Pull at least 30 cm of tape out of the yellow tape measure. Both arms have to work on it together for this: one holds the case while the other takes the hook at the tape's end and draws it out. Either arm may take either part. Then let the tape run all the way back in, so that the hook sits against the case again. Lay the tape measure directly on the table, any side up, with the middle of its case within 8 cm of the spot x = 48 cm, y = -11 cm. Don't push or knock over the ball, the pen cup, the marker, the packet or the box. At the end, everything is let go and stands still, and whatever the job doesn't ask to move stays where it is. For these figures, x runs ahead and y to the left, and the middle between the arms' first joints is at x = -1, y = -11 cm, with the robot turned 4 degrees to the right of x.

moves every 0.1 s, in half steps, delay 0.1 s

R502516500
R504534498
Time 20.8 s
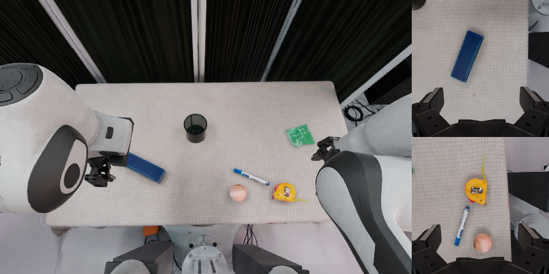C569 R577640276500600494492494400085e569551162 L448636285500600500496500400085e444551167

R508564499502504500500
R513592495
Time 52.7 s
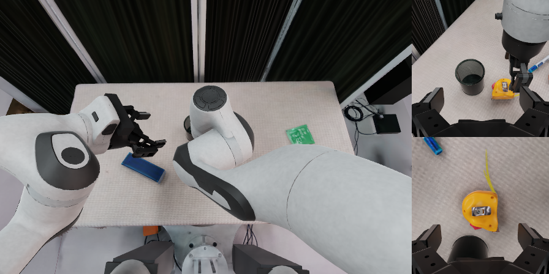C569 R507681308500600500415500448085e555550225 L472640309560571537553500415085e435547179

done
